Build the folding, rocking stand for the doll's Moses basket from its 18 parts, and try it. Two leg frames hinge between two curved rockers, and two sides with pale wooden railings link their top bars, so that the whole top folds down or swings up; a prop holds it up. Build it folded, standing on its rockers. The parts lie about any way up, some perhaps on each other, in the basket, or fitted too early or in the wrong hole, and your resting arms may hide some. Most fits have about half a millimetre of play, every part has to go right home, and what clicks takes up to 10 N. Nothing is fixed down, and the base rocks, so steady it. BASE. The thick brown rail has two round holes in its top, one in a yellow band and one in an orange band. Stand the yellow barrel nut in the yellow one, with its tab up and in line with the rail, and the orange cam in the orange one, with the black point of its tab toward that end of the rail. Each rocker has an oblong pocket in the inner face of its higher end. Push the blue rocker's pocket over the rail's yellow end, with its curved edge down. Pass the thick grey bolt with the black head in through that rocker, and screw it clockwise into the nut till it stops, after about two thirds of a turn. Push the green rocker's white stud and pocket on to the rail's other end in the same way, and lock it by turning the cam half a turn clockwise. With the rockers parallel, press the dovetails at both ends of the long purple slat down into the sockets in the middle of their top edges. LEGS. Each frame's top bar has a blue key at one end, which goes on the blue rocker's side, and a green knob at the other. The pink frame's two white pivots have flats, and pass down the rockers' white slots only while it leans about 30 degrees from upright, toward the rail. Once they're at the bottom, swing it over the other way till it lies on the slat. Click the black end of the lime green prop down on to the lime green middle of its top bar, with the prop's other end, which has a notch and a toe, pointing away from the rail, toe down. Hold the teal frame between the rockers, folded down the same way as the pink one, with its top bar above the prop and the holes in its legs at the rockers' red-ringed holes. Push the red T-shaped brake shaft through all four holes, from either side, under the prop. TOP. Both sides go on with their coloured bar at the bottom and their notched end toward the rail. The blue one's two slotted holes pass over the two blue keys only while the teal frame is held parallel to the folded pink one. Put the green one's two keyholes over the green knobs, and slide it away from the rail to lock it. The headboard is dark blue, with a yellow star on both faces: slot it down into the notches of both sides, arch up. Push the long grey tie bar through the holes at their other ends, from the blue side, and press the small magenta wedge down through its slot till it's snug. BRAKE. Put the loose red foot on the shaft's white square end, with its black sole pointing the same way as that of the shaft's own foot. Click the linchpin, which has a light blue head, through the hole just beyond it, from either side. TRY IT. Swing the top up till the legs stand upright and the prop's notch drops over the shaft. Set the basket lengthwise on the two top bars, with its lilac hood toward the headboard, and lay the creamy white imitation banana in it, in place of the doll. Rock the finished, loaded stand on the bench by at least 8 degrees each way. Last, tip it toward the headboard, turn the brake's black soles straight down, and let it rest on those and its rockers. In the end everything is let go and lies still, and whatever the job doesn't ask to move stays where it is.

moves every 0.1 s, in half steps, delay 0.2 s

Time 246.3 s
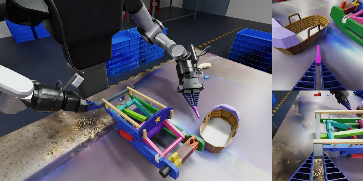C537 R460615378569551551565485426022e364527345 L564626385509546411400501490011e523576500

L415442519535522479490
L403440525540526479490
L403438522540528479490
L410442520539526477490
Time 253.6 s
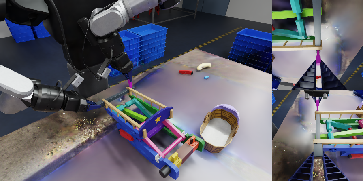C537 R460615378569551551565485426022e364527345 L491605407531595508435515575012e523511417

L498508499
L498508499
L498508499
L498508499
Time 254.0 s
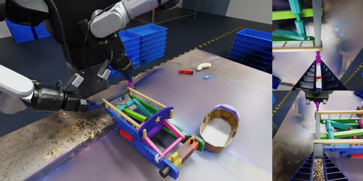C537 R460615378569551551565485426022e364527345 L491606407531595508435515575012e523512416

L498508499
L500500500
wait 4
L500502500
L500504500
L500506500
L501508498
L501510498
L500500500
L500500500
hold
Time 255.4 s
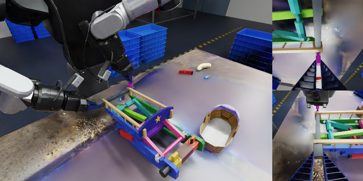C537 R460614378569551551566485426022e364527345 L491607407530595508435515575012e523513416

hold
R498500499499500502514 L500500500500500500516
R498500499499500502514 L500500500500500500516
R500500500500500500512 L500500500500500500513
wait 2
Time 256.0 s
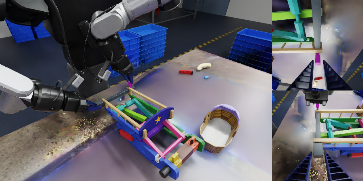C537 R459615378569552551565486426034e364527345 L491607407530595508435515575026e523513416

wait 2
R486488489 L494482498
R469476478 L488462498
R466474472 L487456494
R470478476 L489460494
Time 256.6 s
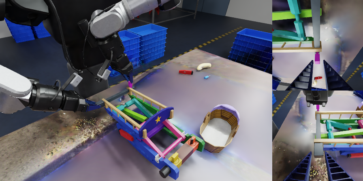C537 R457612376569551551566486426034e363525346 L490604407530595508435514574026e523511417

R483488486 L516470487500490513540
R492498494 L542478480502478527540
L584504488502466532540
L611524496499462533540
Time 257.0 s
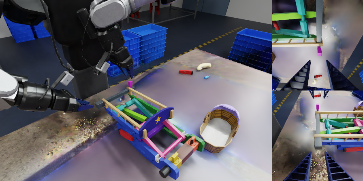C537 R453609373569551551565486426034e360520348 L491598405524597509431510572049e527508421

L625538520498464524532
L622542534499468517517
L614544553502472510505e550538610
L613544560501474506500e537536604
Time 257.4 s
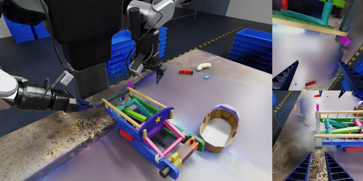C537 R453609373569551551565486426034e360520348 L516603407500599511415494552102e548513447

L603540573502478504500
L602536577503478500500
L596534588505482497500
L594532596505484497500
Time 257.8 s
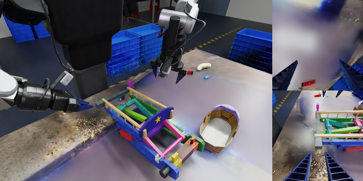C537 R453609373569551551565486426034e360520348 L536610418496599511409492540103e554516465

L588528601507484495500e498508583
L585524604508484493500e494508577
L576520610508488493500
L575516611509488492500
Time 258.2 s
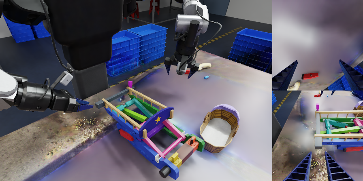C537 R453609373569551551565486426034e360520348 L555616438498599515405494529103e554516481

L570512618512488492500
L567510621510490490500
L550514597509492492500
L532516572508494496500
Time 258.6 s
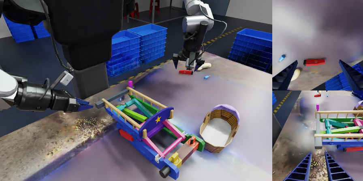C537 R453609373569551551565486426034e360520348 L572619463504598522402499522103e552514494

L515510533
L506502515
hold
hold
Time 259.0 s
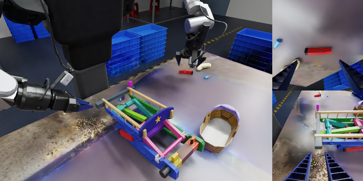C537 R453609373569551551565486426034e360520348 L576621472504597525402500519103e551513497

L501534508
L503568515
L498568522
L500548516
L502526510
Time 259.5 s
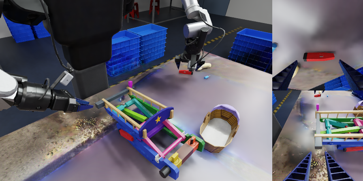C537 R453609373569551551565486426034e360520348 L577631474505597525402500520103e552517496

L499516507
L500506503501500498460
L499504502500500500460
L497502500500500500460
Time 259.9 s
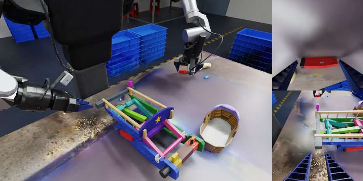C537 R453609373569551551565486426034e360520348 L577634476505597525402500519096e552519495

L497502500500500500460
L497502500500500500460
L497502500500500500460
hold
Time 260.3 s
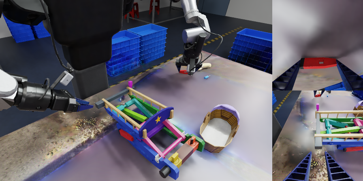C537 R453609373569551551565486426034e360520348 L578635476506597525402501519086e552520495

hold
hold
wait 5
R523510478497500497540 L500480500
R546520452494500495540 L502456501
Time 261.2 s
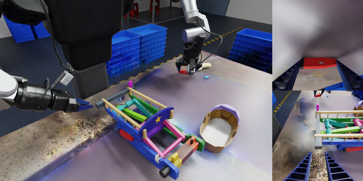C537 R453609373569551551565486426034e361522347 L578635476506597525402501519086e552519495

R569528427490500490540 L493446471495494496490
R579534412489500488537 L479450442494488495490
R584538405488500490525 L458470402488482493490
R585538404488500490510 L446486379483474492490
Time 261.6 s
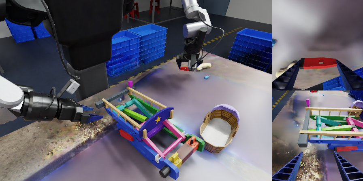C537 R463614363571550549565479427086e366529345 L576627473506597525401502515086e551516496

R567528423489502491500 L430500370481470495490
R550522440492502494500 L431502375479466494490
R525512472 L424504380477464497490e509544463
R510504488 L420502382477462500490e508550465
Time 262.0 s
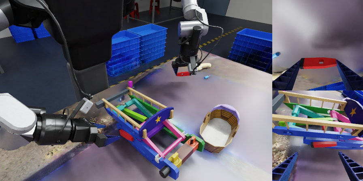C537 R477620347575549545563470428103e378540341 L565625450507599515401509492086e553518490

L417502390476456504490
L417500390475452506490
L423496395475448506490
L426490397475448508490
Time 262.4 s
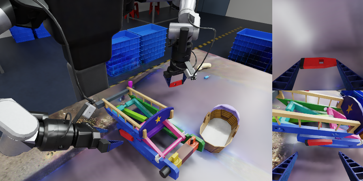C537 R479621344575549545563469429103e381543341 L547625424505600499411504455086e555527481

L434486406476444511490e496544473
L439486413476442514490e493548479
L446488426481442518490
L453488431482442519490
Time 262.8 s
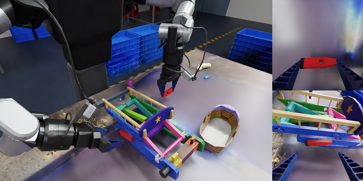C537 R480621344575549545563469429103e381543341 L534623405502598482438488423086e554534474

L465488438483440517490
L471490446485440519490
L478492454485440522490e489542501
L483496461487440523490e485548506
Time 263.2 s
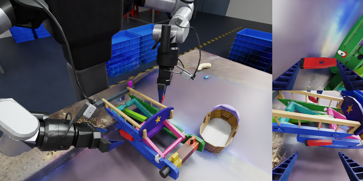C537 R480621344575549545563469429103e381543341 L527621392500596471480471406086e553541472

L489504468490440525490
L494506472491440524490
L503518480491438524490
L504526485493440525490
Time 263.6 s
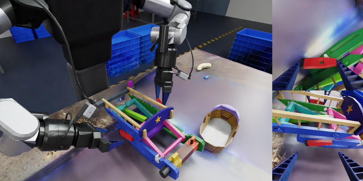C537 R480621344575549545563469429103e381543341 L525621384500593463528464411086e550549473

L507538495497456520490
L507544495497470513490e473550514
L503530500499484507490e478536511
L497512503501494506490
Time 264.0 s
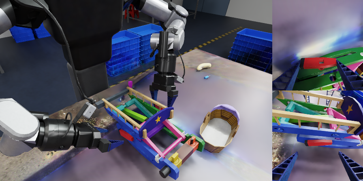C537 R480621344575549545563469429103e381543341 L527627382501591458560466427086e547555475

hold
hold
hold
hold
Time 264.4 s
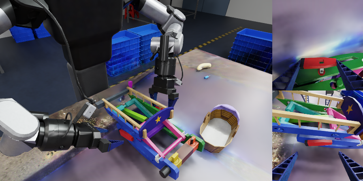C537 R480621344575549545563469429103e381543341 L526629382500591459562468429086e545559476

R520512511497500497500
R538524520494498495500
R538524526
R529522518
R517516511
R509510508
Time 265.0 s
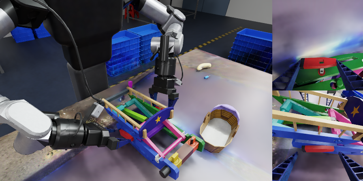C537 R486625348576548544563465430103e384547341 L526629382499591459563468429086e545559476

R502506501500502500460
R500504500500502500460
R500502500500500500460
R500500500500500500460
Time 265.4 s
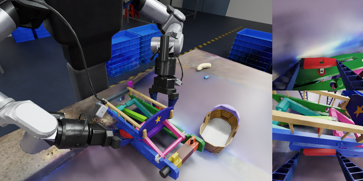C537 R488627349576548544562465430088e386548341 L526629382499591459563468429086e545559476

R500500500502500501460
R500500500502500501460
hold
hold
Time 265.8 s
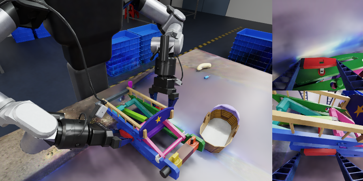C537 R488627349576548544563465430086e386548341 L526629382499591459563468429086e545559476

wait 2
L497498495498500493490
L492496488497498488490
L483496492501500493490
L488496496
L498496496
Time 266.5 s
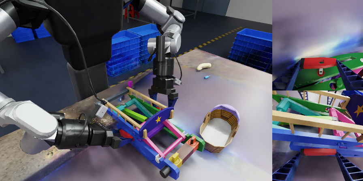C537 R488627349576548544563465430086e386548341 L526629381505591458562465430086e545560475

L495498496
L495498496
L497498497
hold
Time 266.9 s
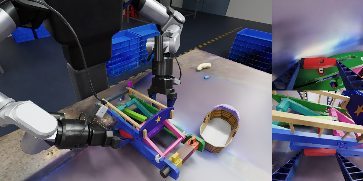C537 R488627349576548544563465430086e386548341 L526628381505591458561464430086e544560474

hold
L496500499
L493500497
L494500495
L495498493
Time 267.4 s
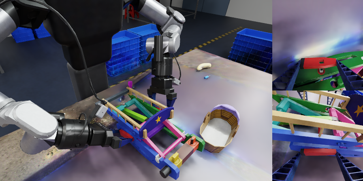C537 R488627349576548544563465430086e386548341 L525628381505591459562465430086e544560474

L497500495
L498500496
L500500497
L498500496
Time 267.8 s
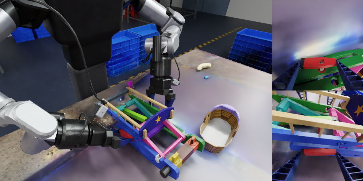C537 R488627349576548544563465430086e386548341 L524628380504591458561465429086e544561473

L497500495
L498500496
L495500496
L495502496
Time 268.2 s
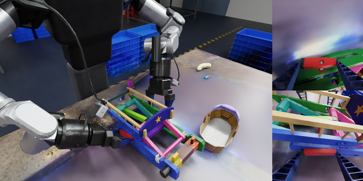C537 R488627349576548544563465430086e386548341 L523628379505591458561464429086e544561472

L495502496
L495500496
L495500496
L494500495
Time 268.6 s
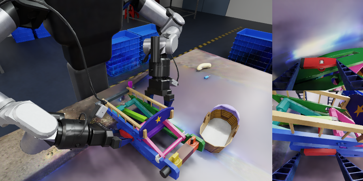C537 R488627349576548544563465430086e386548341 L522628378505591458561464429086e543562471

L494500495
L494500495
L495500493
L493500492
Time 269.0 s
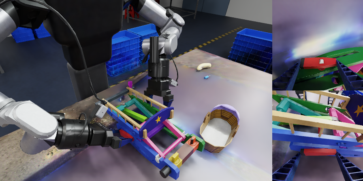C537 R488627349576548544563465430086e386548341 L521628377505591458561464429086e543562470

L494500495
L495500496
L495500496
L494500495
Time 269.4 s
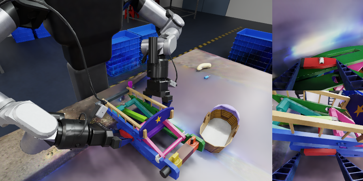C537 R488627349576548544563465430086e386548341 L520628376505591458561464429086e543563468

L494500495
L494500495
L495500496e494510501
L497500497e493508502
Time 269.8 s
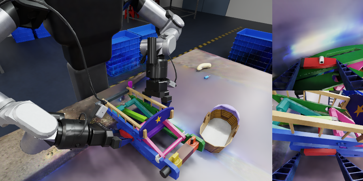C537 R488627349576548544563465430086e386548341 L519628376505591459561464429086e542563468

L497500497
hold
L497500497
hold
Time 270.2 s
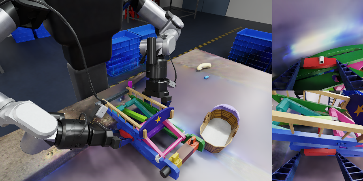C537 R488627349576548544563465430086e386548341 L519628376505591459561465429086e541564467

hold
hold
L497500497497500500516
L497500497497500500516
L498500499499500502514
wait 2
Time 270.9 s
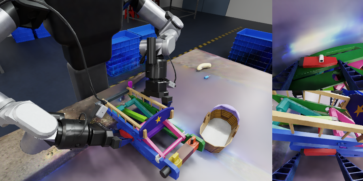C537 R488627349576548544563466430086e386548341 L519628375505590458561464430100e541564468

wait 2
L502482510
L501464518
L498458519
L496462515501500498500
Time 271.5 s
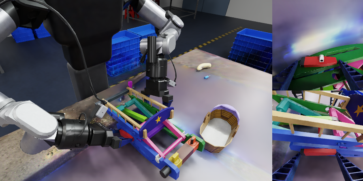C537 R488627349576548544563466430086e386548341 L519626376505591458562464430101e542563468

L522480533509500492460
L548492549514500488460
L575502573523498485460e512482530
L586502584526498480468e511484532
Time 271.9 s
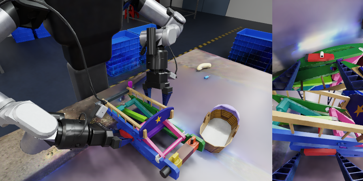C537 R488627349576548544563466430086e386548341 L524621385509593464561466428069e545559472

L590506593529498480480
L591506591529498480492
L594506591529496480500
L593506592531496481500
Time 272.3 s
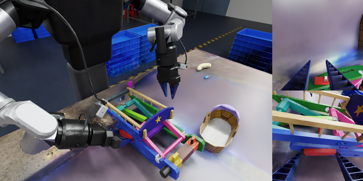C537 R488627349576548544563466430086e386548341 L542622403523596483557473422038e548554478

L590506593531498481500
L593504592529498480500
L594506594528496478500
L593506595529496480500
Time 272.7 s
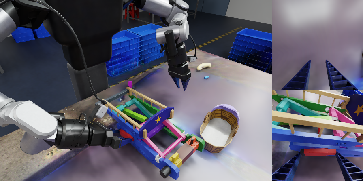C537 R488627349576548544563466430086e386548341 L561623421537593504555482418038e550548483

L592508597531496481500
L593506595529496480500
L592508597531496481500
L592506597532496479500
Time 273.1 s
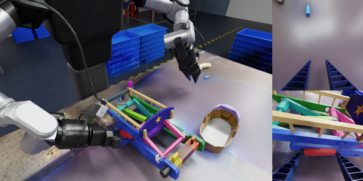C537 R488627349576548544563466430086e386548341 L578624438548585521554489417038e551544486

L573504579524498483500
L552504560517498488500
L527502530509498495500
L508502509
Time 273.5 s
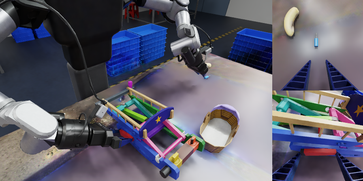C537 R488627349576548544563466430086e386548341 L596625456559572537555499417038e551543488

hold
L498502496
hold
hold
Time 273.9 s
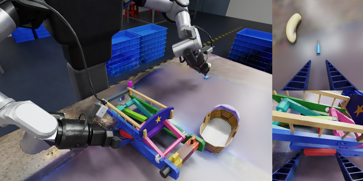C537 R488627349576548544563466430086e386548341 L597625458559571539556500417038e551543488

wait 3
L518524512500502500500
L538546526500504500500
L536546534
L526534526
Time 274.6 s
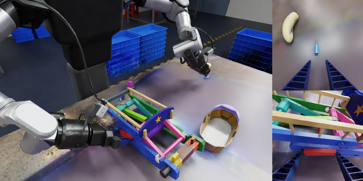C537 R488627349576548544563466430086e386548341 L601630459559571537554499416038e550544488

L514520514
L510512510
L503506505501500498462
L500502503501500498462
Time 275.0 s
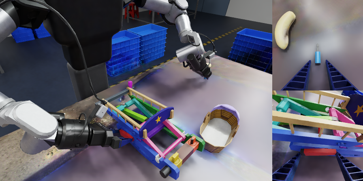C537 R488627349576548544563466430086e386548341 L605634462559571538554499416038e550546489

L499502504500500500476
L500500503500500500488
L500500503500500500488
L499500502500500500488
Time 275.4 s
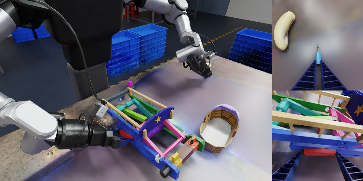C537 R488627349576548544563466430086e386548341 L605635462560571538554499416012e550546489

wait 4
L500478500
L500456500
L479462475491502508490
L453478447479504517490
L429482422470506525490
L417480415466506529490
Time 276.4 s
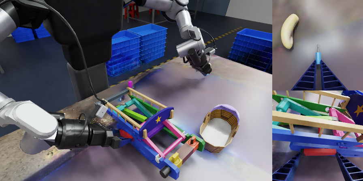C537 R488627349576548544563466430086e386548341 L601629460556575535554499416012e550542491

L411478406465506531490e495492522
L412478409465506531490e494502521
L409480409465506531490
L412478411465506531490
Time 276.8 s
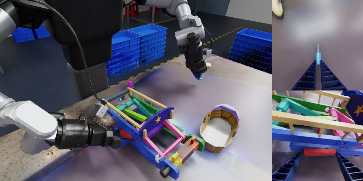C537 R488627349576548544563466430086e386548341 L584626443539591513552490415012e550537495

L412476411465504531490
L412478414465504531490
L411478413465506531490e488530508
L409478412465506531490e486544504
